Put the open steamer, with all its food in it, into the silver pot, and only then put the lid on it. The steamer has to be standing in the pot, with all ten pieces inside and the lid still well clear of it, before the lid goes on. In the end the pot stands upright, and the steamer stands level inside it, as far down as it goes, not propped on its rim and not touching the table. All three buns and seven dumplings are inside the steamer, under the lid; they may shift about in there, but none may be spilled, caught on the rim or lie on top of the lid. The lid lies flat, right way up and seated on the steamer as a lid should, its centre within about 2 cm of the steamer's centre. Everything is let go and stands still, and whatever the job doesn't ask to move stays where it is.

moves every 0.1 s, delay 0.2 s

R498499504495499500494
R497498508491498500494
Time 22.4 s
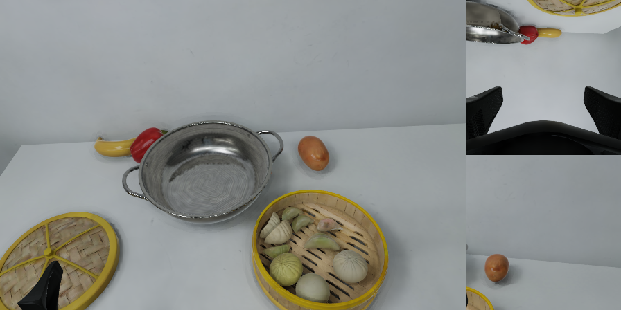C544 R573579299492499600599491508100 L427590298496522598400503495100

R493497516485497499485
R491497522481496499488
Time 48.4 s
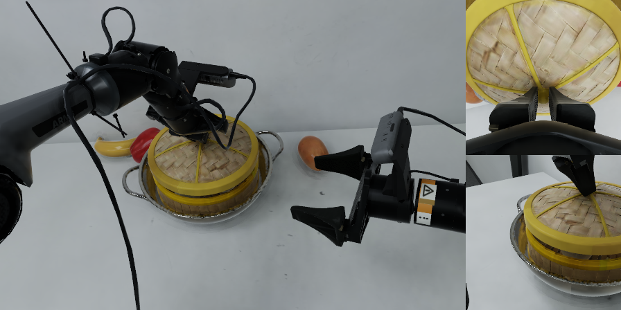C544 R520592330413525543545501589098 L477602369513590542406498534013

L499512498
L499510498
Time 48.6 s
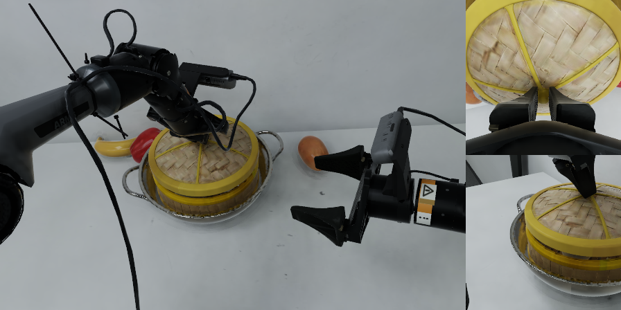C544 R520592330413525543545501589098 L477602369513590542406498534013

L499507498
L500505498
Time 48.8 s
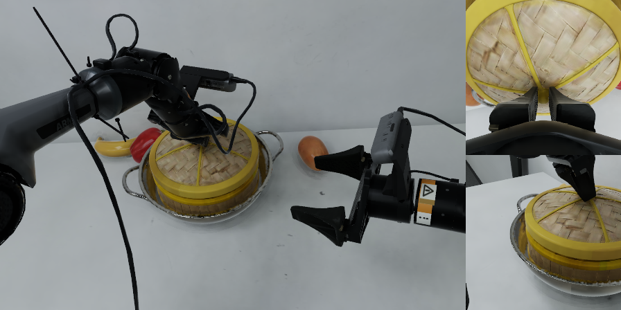C544 R520592330413525543545501589098 L477604369513590542406498534013

L499503498
L499503498
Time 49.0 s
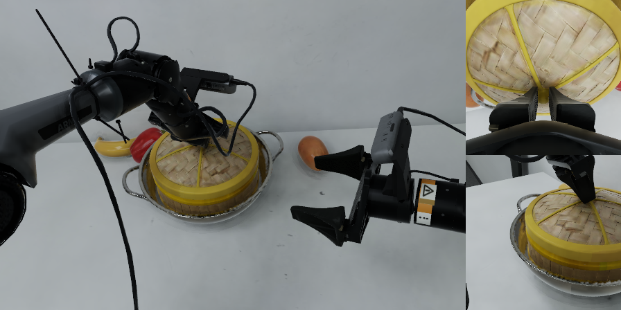C544 R520592330413525543545501589098 L477605369513590542406498534013

L499503498
L499503498
L500502499
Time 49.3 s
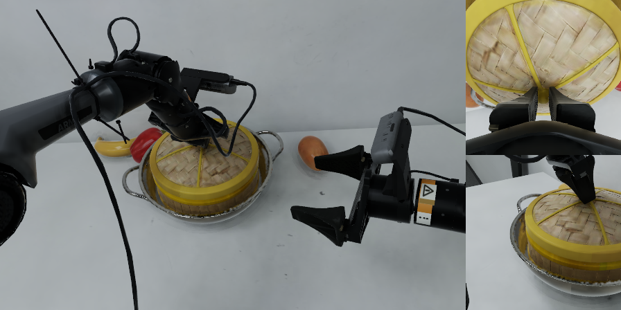C544 R520592330413525543545501589098 L477605369513590541406498534013

hold
hold
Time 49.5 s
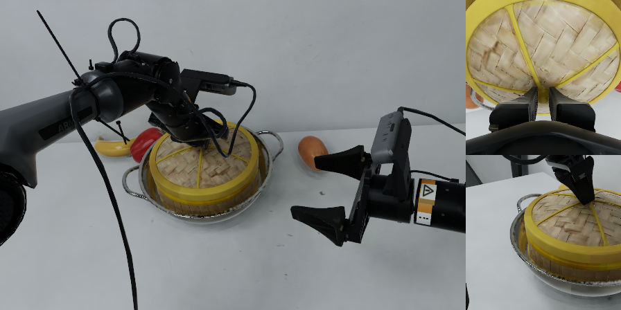C544 R520592330413525543545501589098 L477605369513590541406498534013

hold
L500501499500500500521
L500500499500500500521
L500501499500500500516
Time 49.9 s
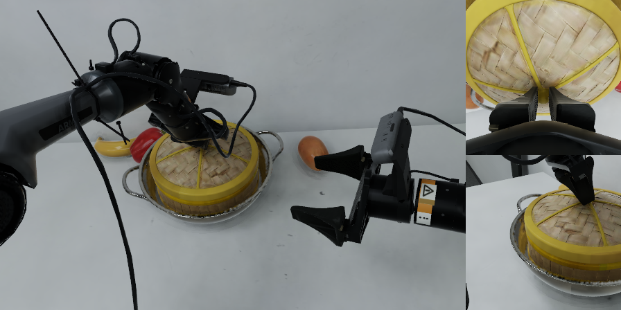C544 R520592330413525543545501589098 L477605369513590541406498534015

L499501499
hold
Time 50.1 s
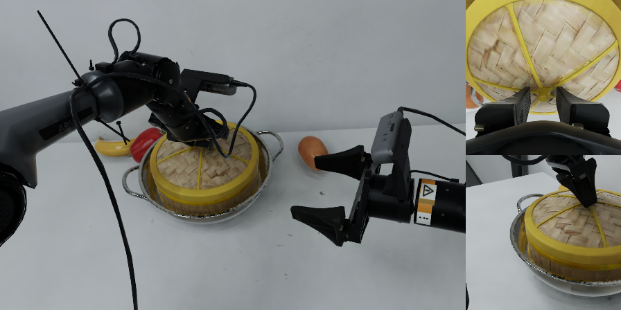C544 R520592330413525543545501589098 L477605369513590541406498534033

hold
hold
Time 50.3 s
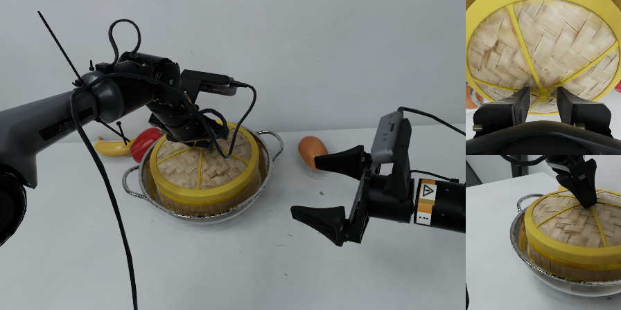C544 R520592330413525543545501589098 L477605369513590541406498534033

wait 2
L500489500500500500505
L500479500501500500505
L490470493500500500511
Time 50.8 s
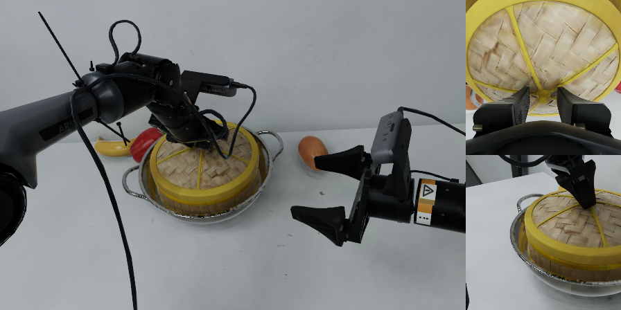C544 R520592330413525543545501589098 L477606369513590541406498534035

L480465485500500500509
L466474474500501500514
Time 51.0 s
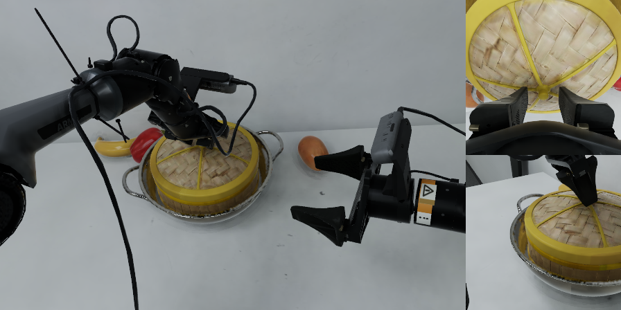C544 R520592330413525543545501589098 L477603369513590541406498534040

L454486466499500500510
L452496464498500500513
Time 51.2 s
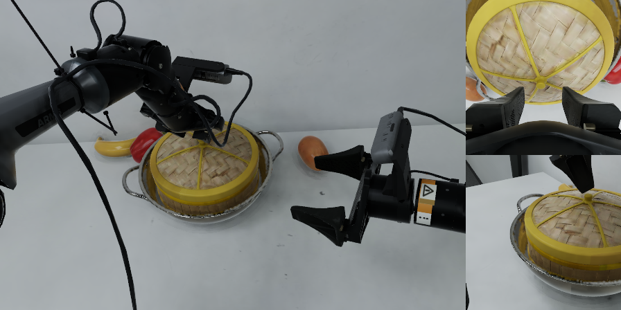C544 R520592330413525543545501589098 L474597366513590542406498534048

L455498467500500499509
L463497474501501499510
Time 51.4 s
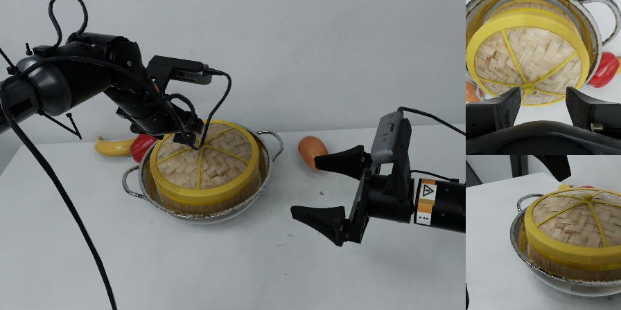C544 R520592330413525543545501589098 L466594360512590542406497534057

L470496479501501499506
L483497488
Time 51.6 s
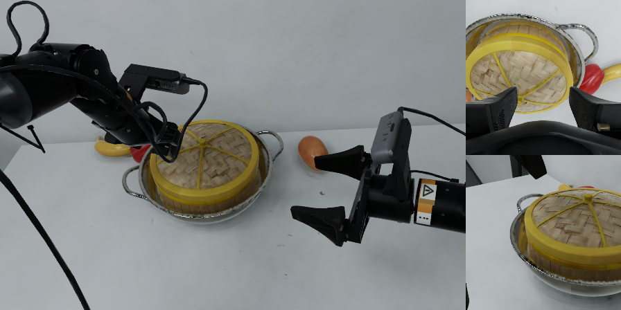C544 R520592330413525543545501589098 L458594354512590541406497534065

L493498495
hold
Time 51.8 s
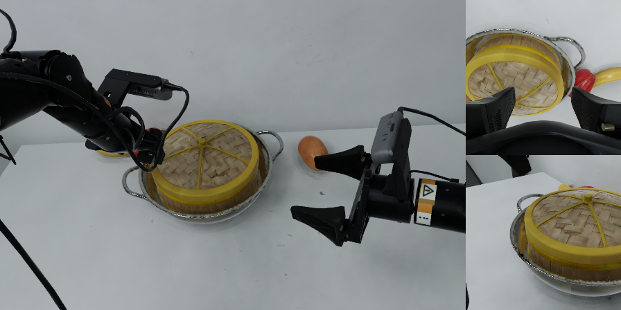C544 R520592330413525543545501589098 L453594351512590541406497535069

hold
hold
